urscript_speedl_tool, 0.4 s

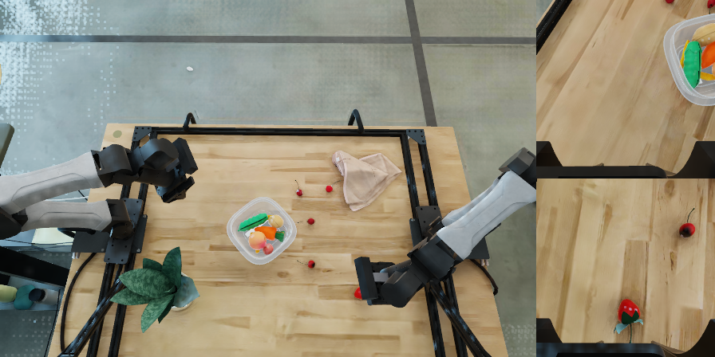R 277 957 118, -44 89 -10, -9 6 99, 51. L -262 896 378, 45 86 22, 42 0 -91, 45. Camera 1035, -1 91 42, 100 1 0

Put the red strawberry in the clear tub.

speedl(in_tool([0.027, -0.008, 0.025, 0.00, 0.01, 0.04]), a=5) # right
rq_move(80) # right
speedl(in_tool([0.000, 0.000, 0.000, 0.00, 0.00, 0.00]), a=5) # left
rq_move(101) # left
